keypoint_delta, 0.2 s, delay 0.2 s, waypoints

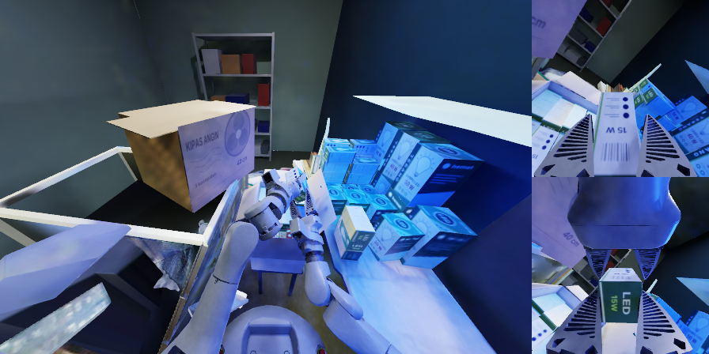R 147 449 492, -4 -20 98, 75 -65 -10, 72. L 128 410 544, 40 29 87, 74 -66 -12, 95. Base. Camera 716, 0 58 81, 100 0 0

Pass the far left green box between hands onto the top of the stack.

R501501500503497500496502501 L488491501502499500494503500 B500500500
